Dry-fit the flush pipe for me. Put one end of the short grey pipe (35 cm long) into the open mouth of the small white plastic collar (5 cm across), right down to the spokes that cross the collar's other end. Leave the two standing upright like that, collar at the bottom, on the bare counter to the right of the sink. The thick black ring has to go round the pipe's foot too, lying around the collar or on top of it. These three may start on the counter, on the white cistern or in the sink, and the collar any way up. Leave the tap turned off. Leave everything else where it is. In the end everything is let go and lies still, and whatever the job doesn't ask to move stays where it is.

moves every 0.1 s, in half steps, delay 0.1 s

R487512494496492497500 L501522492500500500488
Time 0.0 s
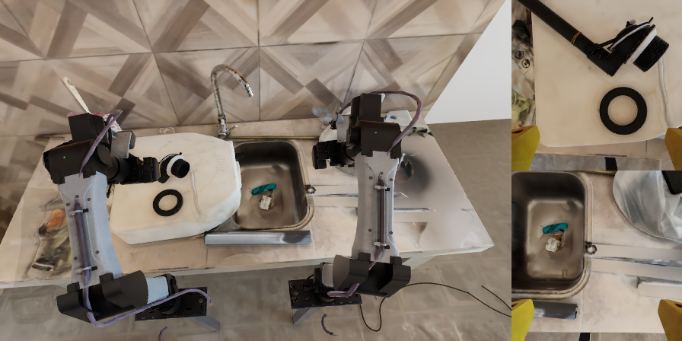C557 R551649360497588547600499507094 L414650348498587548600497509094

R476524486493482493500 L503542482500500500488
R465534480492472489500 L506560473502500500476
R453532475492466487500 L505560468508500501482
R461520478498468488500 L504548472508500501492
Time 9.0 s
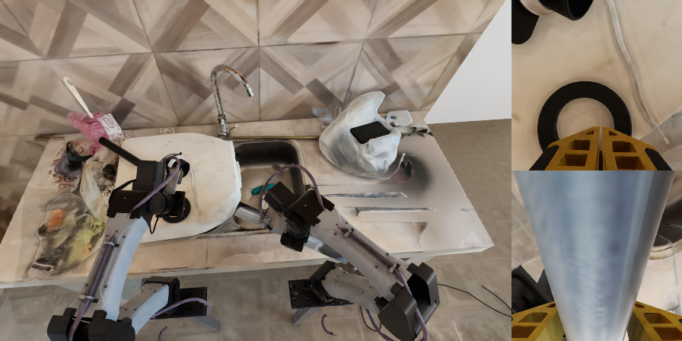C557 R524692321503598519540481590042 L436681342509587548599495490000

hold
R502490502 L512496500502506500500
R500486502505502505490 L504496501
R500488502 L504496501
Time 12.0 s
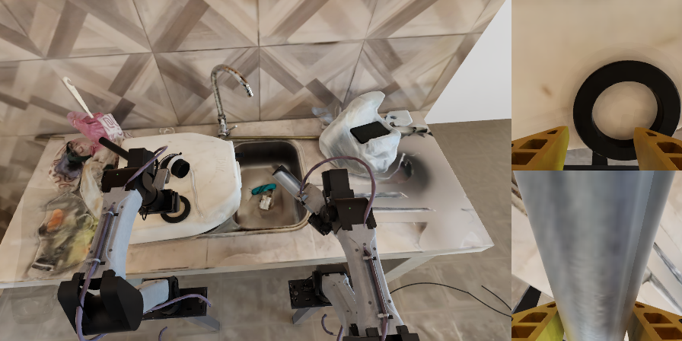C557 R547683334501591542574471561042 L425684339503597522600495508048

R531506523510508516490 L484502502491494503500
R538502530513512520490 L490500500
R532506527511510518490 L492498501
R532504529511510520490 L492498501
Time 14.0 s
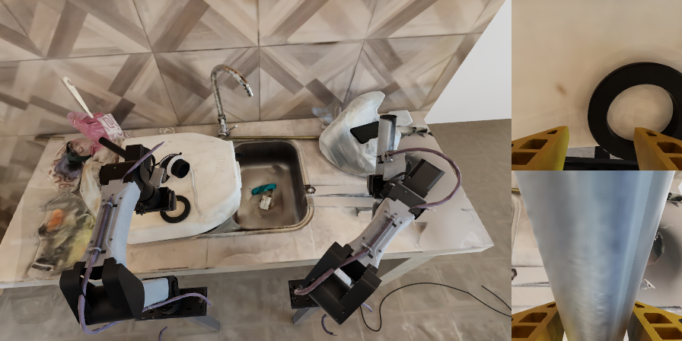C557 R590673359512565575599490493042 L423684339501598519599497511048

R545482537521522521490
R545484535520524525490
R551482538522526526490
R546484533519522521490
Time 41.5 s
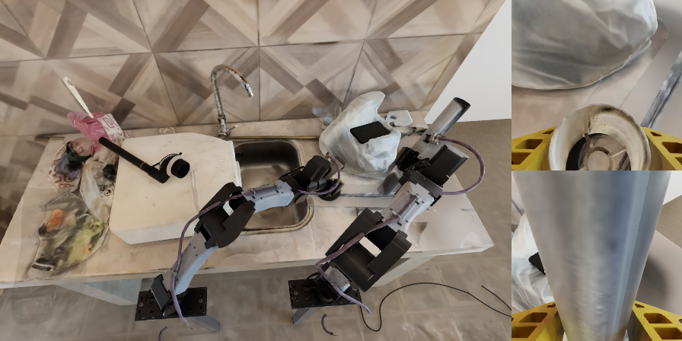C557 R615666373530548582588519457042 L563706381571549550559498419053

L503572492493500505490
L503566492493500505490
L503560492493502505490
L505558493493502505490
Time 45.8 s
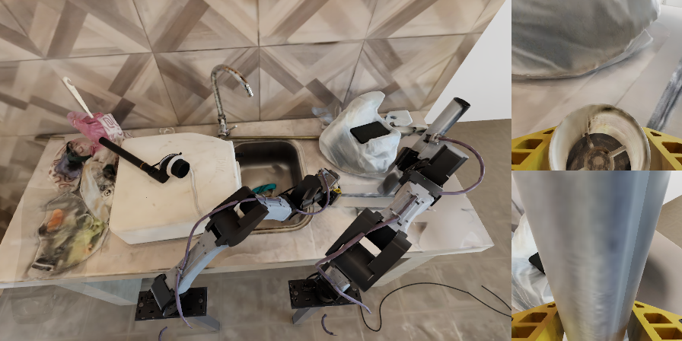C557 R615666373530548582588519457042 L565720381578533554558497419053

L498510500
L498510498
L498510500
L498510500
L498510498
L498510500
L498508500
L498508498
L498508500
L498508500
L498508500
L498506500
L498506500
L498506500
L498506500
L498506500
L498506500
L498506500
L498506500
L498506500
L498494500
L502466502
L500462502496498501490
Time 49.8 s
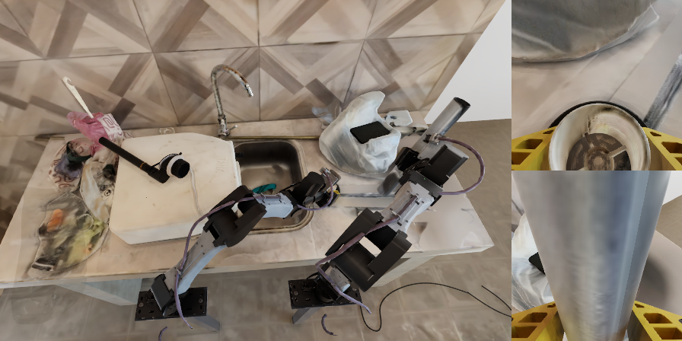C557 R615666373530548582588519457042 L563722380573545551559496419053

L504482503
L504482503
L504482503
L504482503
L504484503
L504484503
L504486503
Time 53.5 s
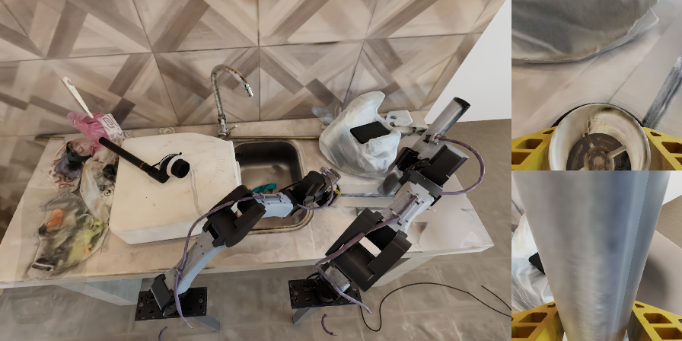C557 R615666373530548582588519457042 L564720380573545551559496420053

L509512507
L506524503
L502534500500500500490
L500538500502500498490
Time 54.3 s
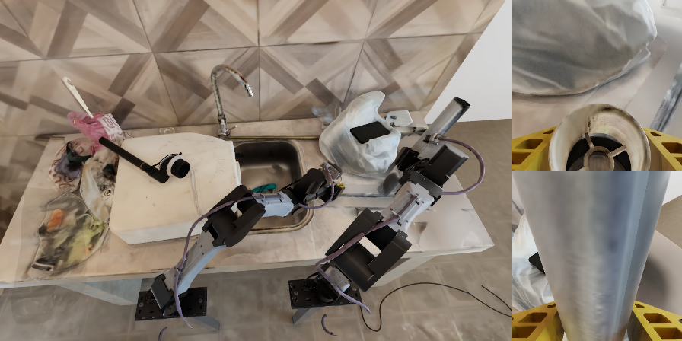C557 R615666373530548582588519457042 L567712382578530555559496419053

L485584490497500508490
L485592490492500511490
L485594490492500513490
L487590490492500513490
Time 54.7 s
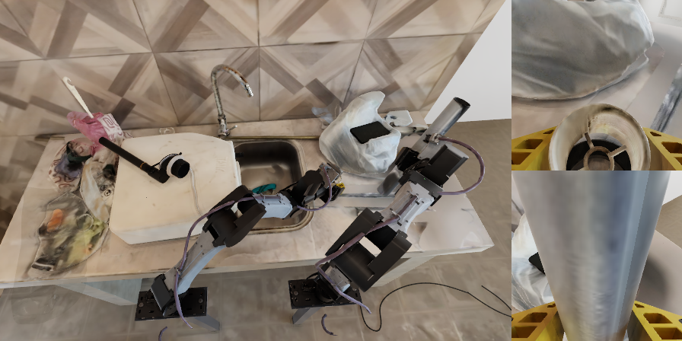C557 R615666373530548582588519457042 L567712382578528555558496419053

L485588490492500513490
L487578490492500511490
L493548495495500507490
L496524497
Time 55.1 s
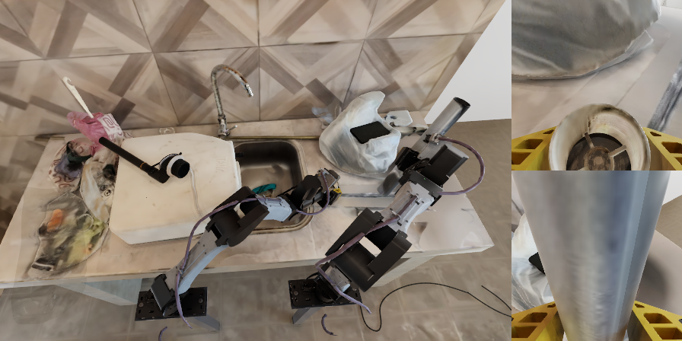C557 R615666373530548582588519457042 L565720381578532554558496419053

L496522497
L496522497
L496522497
L496520497
L496520497
L496520497
L496520497
L498518498
L498516498
L498514498
L496514497
L496514497
L496514497
L498514498
L498514498
L498514498
L496514497
L496514497
L496514497
L496502497
L496490497
L496480497
L496472497
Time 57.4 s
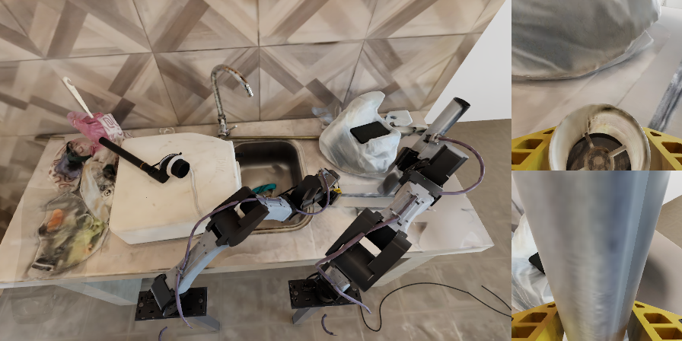C557 R615666373530548582588519457042 L565720381577532554558496419053

L494468497497500504490
L495466495
L494468497497500504490
L494470497497500504490
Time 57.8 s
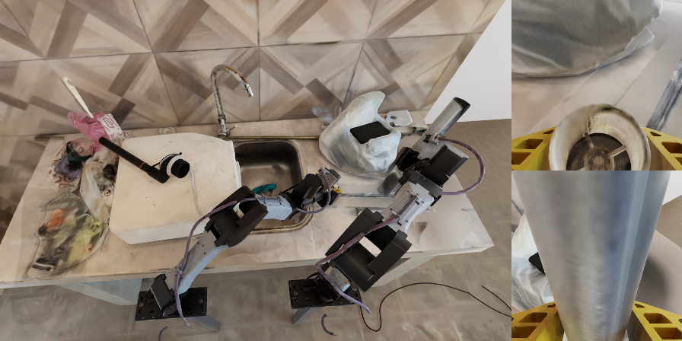C557 R615666373530548582588519457042 L565720381576536554559496419053

L496474497
L498480498
L498480500
L498480500
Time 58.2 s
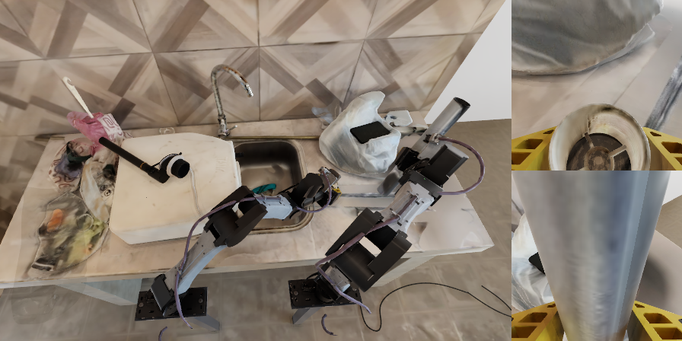C557 R615666373530548582588519457042 L565720381576537553559496419053

L498480498
L498480498
L498480500
L498480500
L498480498
L498482500
L500482500
L502484502
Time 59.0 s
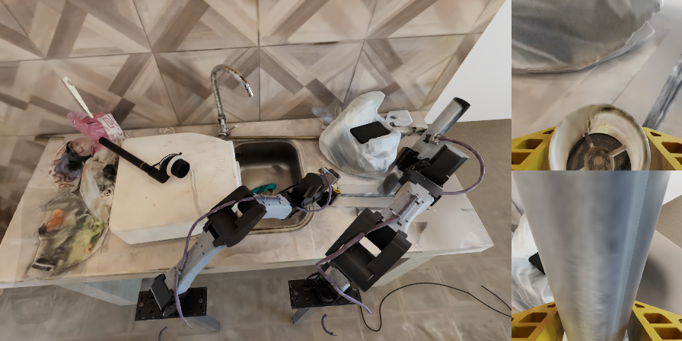C557 R615666373530548582588519457042 L564720380575539553559496419053

L502484502
L502484502
L502484502
L504486503
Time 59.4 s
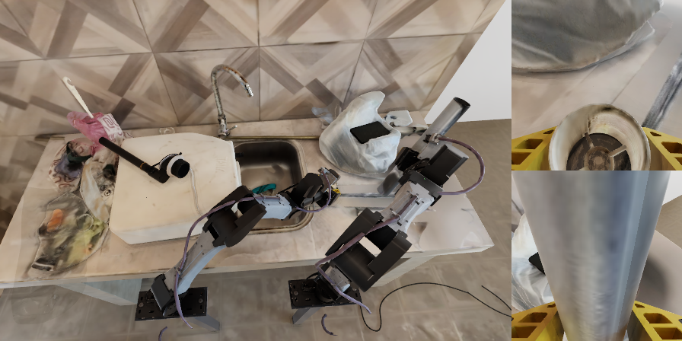C557 R615666373530548582588519457042 L564720380575539553559496419053

L504488503
L504488503
L504488503
L504488503
L504488503
L504488503
L504488503
L504490503
L502490502
L504490503
L502490502
L502490502
L502490502
L502490502
L502490502
L502490502
L502492502
L502492502
L502492502
L502492500
L502492500
L502492502
L502492502
L502492500
L502492500
L502494502
L504484503
L504474503503500496490
L506462503505500495490
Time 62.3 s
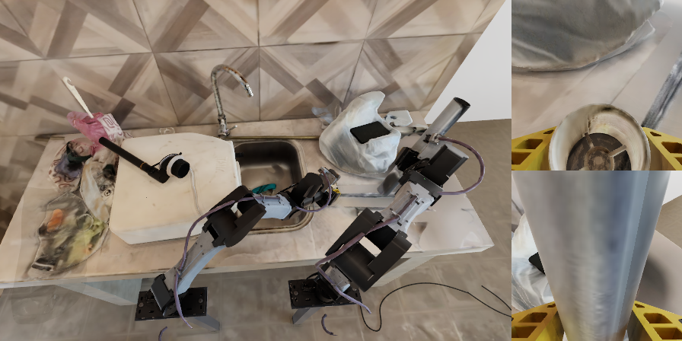C557 R615666373530548582588519457042 L564719380575539553559496419053

L505458505505500493490
L506470503503500494490
L504484503
L500494500
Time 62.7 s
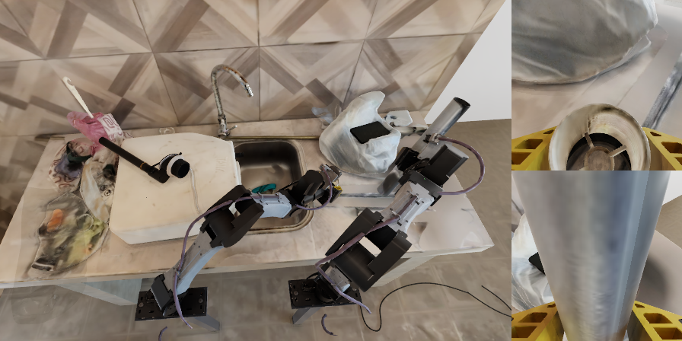C557 R615666373530548582588519457042 L564714380576537554559497419053

L496494497
L494500497
L491504495
L491512495
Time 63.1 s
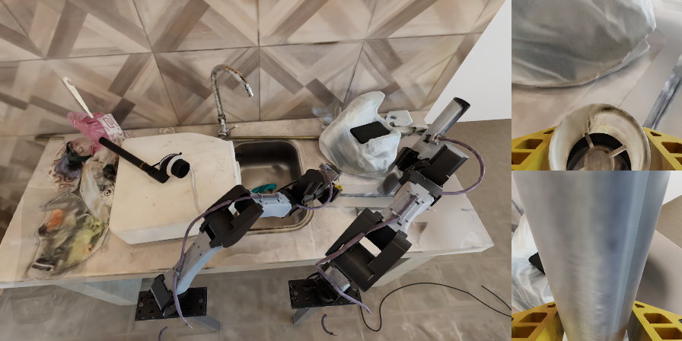C557 R615666373530548582588519457042 L564712380577535554559497419053

L491518493
L491518493
L493518495
L493516495
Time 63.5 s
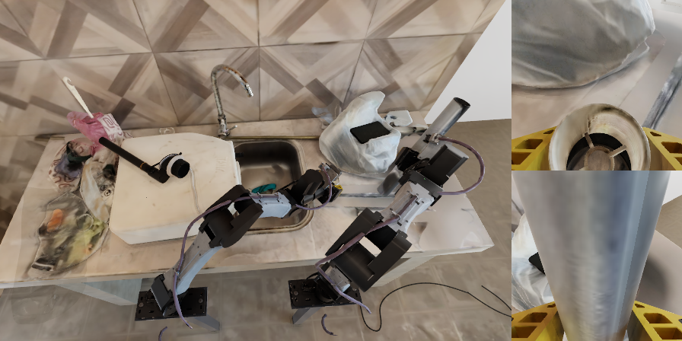C557 R615666373530548582588519457042 L564712380577535554559497419053

L493514495
L495514495
L496508497
hold
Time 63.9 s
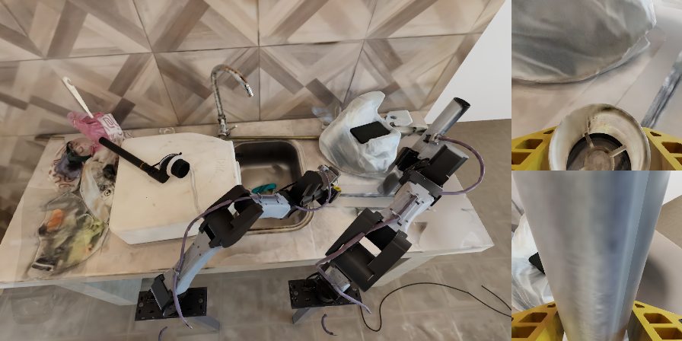C557 R615666373530548582588519457042 L563714380576536554559497419053

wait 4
L498512500498500502490
L496522497497500504490
L496528497
L496534497497500506490
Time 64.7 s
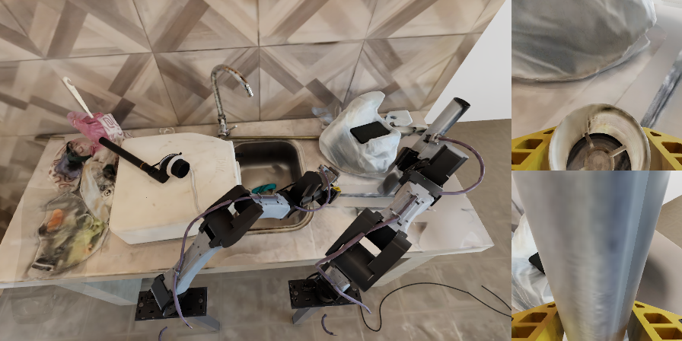C557 R615666373530548582588519457042 L563715379576536554559497419053

L496540497495500505490
L496544497495500507490
L496546497495500507490
L496550497495500507490
L494556497495500509490
L495560495493500509490
L495564495493500509490
L495564495493500509490
L494564497493500509490
L492564497493500509490
L495564495493500509490
L495564495493500509490
L495564495493500509490
L494554497495500509490
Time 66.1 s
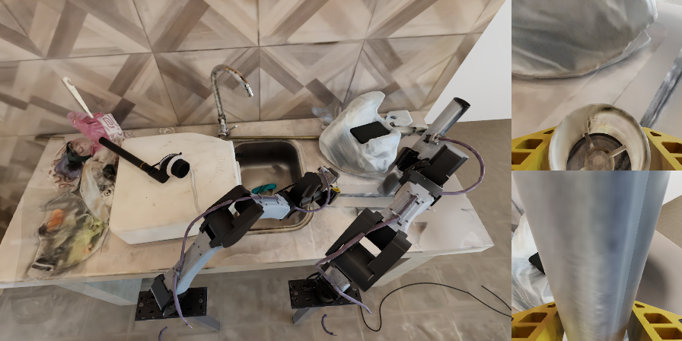C557 R615666373530548582588519457042 L562719379575539553559496419053

L496532497497500506490
L500508500
L500506500
L500506500
L500506500
L500506500
L500506500
L500506500
L500506500
L500506500
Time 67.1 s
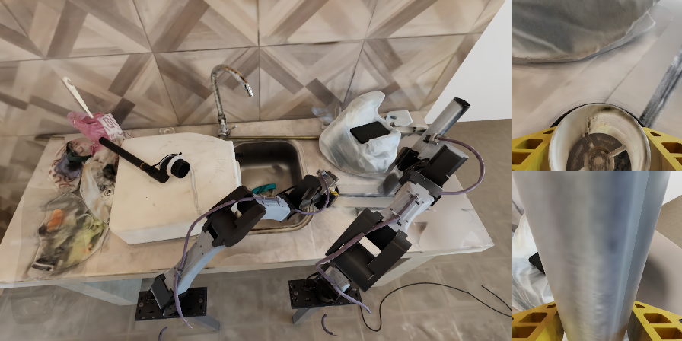C557 R615666373530548582588519457042 L562722379575541553559497419053

hold
hold
L500502500498500500514
L500502500498500500514
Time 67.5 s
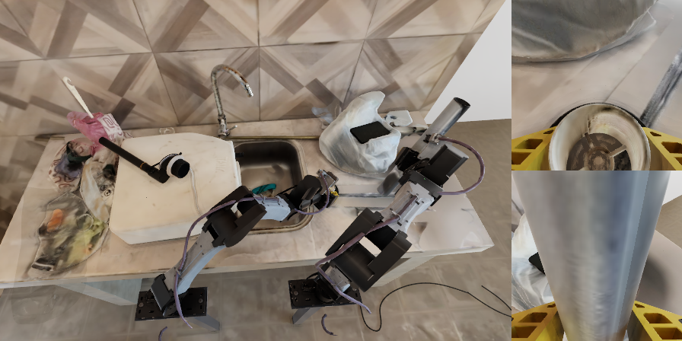C557 R615666373530548582588519457042 L562722379575540553559497419053

L498502500500500500512
hold
hold
hold
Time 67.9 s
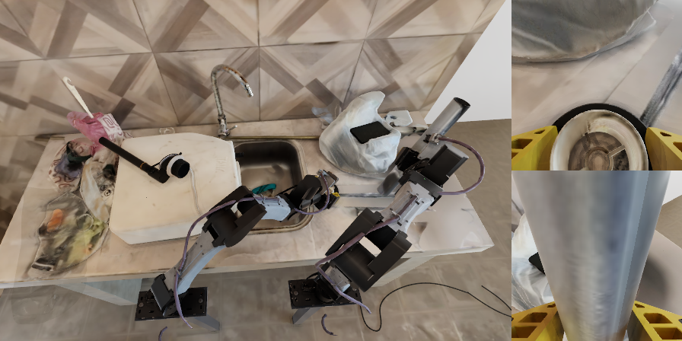C557 R615666373530548582588519457042 L562722379575541553559497419065

L500488500500500498509
L502474502503500496509
L504454503505500493513
L506436503505500491509
L505420505508500489510
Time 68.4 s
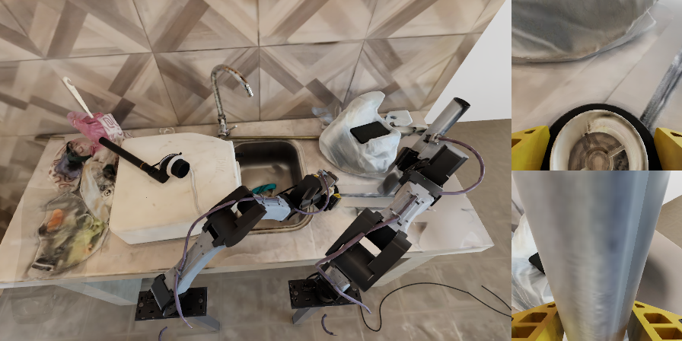C557 R615666373530548582588519457042 L562722379575540553559497419082

L507404505510500487507
R476496511500492500490 L485400490510500487505
R453494519500484502490 L461396474510500485500
R432490524502476502490 L445394463510500485500
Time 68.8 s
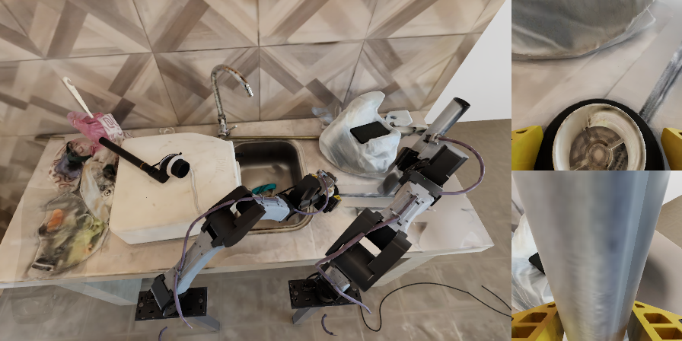C557 R614666374529549582589519458042 L559721376575541552559497419089

R414482531504470501490 L442394459510500485500
R410476531504470499490 L442400459510500485500
R407476528504468499490 L440404458510500487505
R407480526504468499490 L438412456510502487505
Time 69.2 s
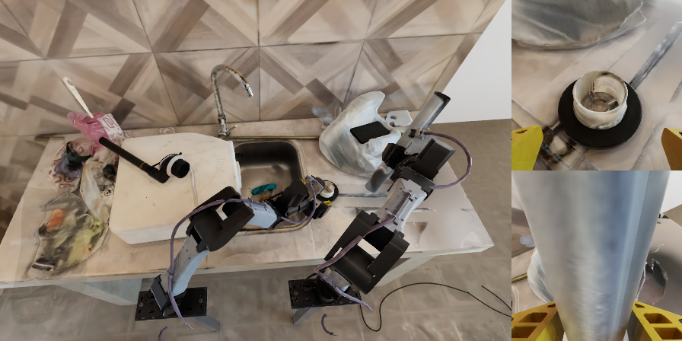C557 R601665379516549586593521471042 L548716368575541553559497419091

R409480527505468497490 L436414458510502487500
R433484516505478497490 L460420474510500487500
R431486516502476498490 L458426473510502487500
R422488519502474498490 L448432468512500486500
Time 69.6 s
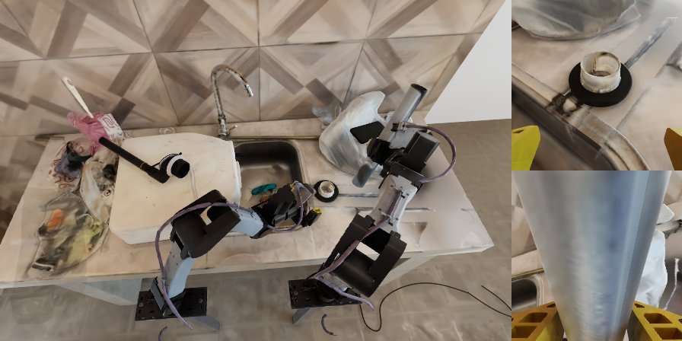C557 R591664383505548588596522482042 L539713361575540553559497419093

R409488525502470498490 L438436458512502488500
R405490526504468499490 L443440463512502488500
R409494525504468499490 L450444470512502488500
R415498524504470499490 L457448475514502488500
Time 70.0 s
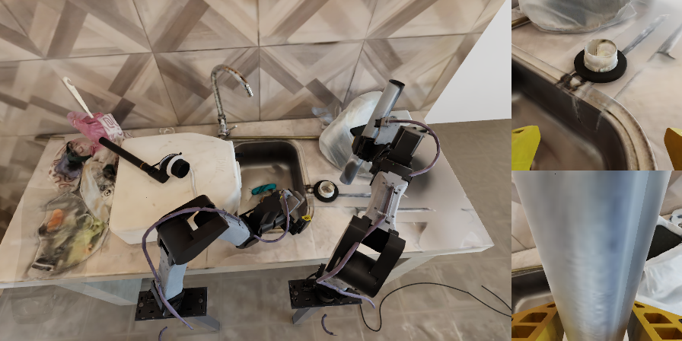C557 R578664388492548587597522497042 L528712354576538553558497419093

R443498516504478499490 L474448486512502490500
R454512511502482498490 L491446495511502492500
R460524510502484500490 L500442502512500490500
R458534510500482500490 L499444504510500489500
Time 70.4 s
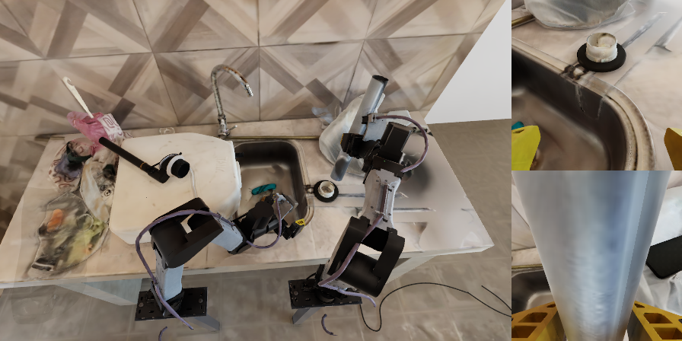C557 R570663391485545588598521506042 L525712352576537553558498419093

R460540508496484501490 L500448502510500489500
R469536505496486501490 L500448502510500489500
R475532502498490502490 L499456504509500491500
R480530501498492502490 L499470504507500495500
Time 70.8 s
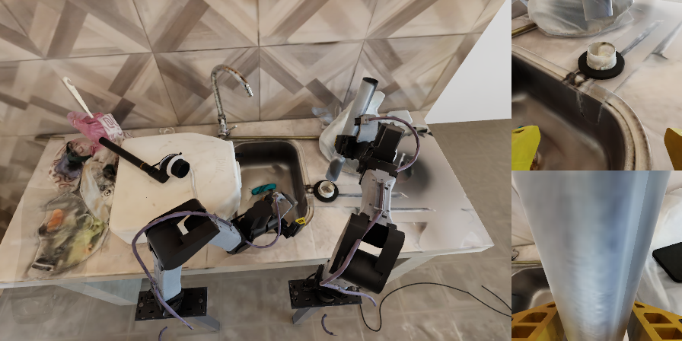C557 R567666392480545587597521511042 L526707352577533554558498419093

R480534501496492501490 L498488502
R482534501496492501490
R482534501498492502490
R482532499498492502490
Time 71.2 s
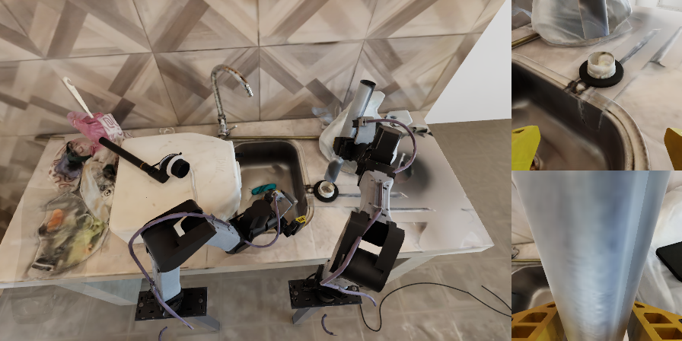C557 R566669392479545587597522512042 L525706352577532555558499418093

R482526497496492501490
R484520498496494501490
R484516500498494500490
R484516500498494500490
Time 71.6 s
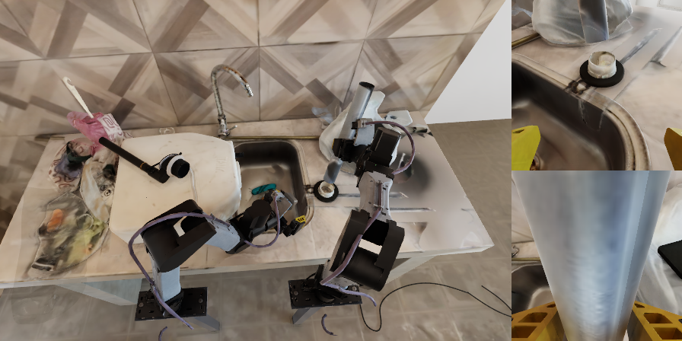C557 R566670392479545587597522512042 L525706352577532555558499419093

R486516498496494499490
R490514498
R494508499
R496506499
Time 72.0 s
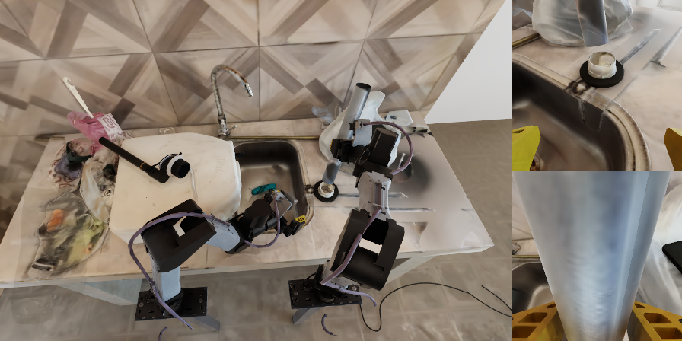C557 R565671392477545586597521514042 L525706352577532555558499419093

R496506497
R498504498
hold
hold
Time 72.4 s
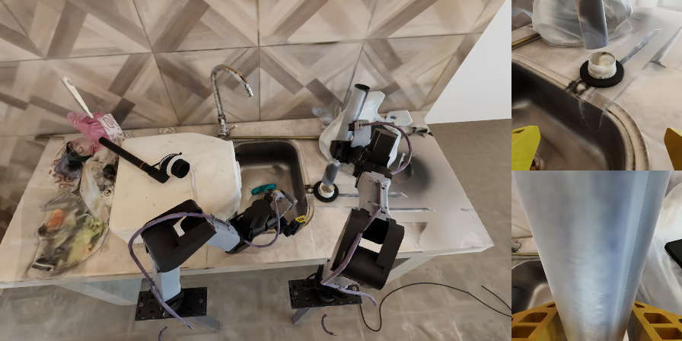C557 R564672392477546586597522515042 L525706352577532555558499419093

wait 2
R502496488
R502494476
R505488470
R506476473506502499490
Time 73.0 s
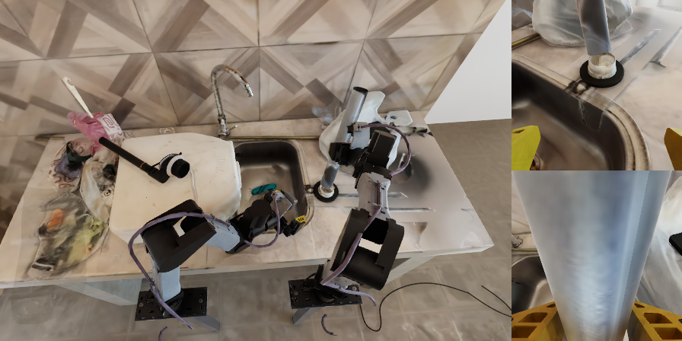C557 R563675390475549583596524515042 L525706352577532555558499419093

R509476483509502497490
R510488489509502497490
R509498493507502497490
R511498496507504497490
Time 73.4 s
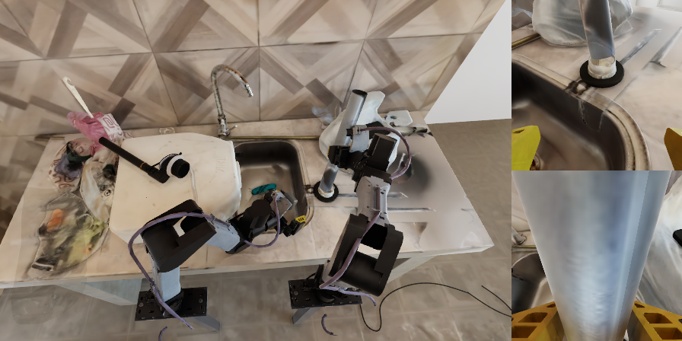C557 R562675388474548584596524516042 L525706352577532555558499419093

R513498496507504497490
R512494498506504499490
R512490498
R514486498504504499490
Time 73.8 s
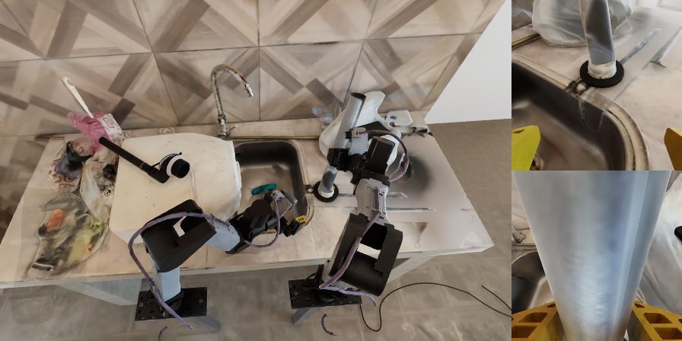C557 R562676388474547584596523516042 L525706352577532555558499419093

R512486498
R512486498504504499490
R514486498504504499490
R510486498
R506486499
